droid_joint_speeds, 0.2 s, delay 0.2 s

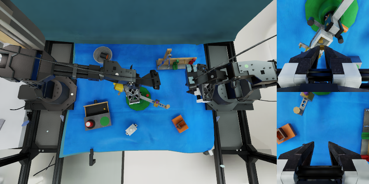R joints 3 -32 39 0 63 0, -13 -211 202, -1 34 -94, 100 5 0, 28. L joints -1 17 -2 1 77 -12, -7 45 128, 1 2 -100, -98 -19 -2, 8. Camera -167 21 772, 23 -2 -97, 0 -100 2

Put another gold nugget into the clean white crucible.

[0.00, 0.00, 0.00, 0.00, 0.00, 0.00, 0.56, -0.01, 0.01, 0.00, 0.00, 0.00, 0.00, 1.00]
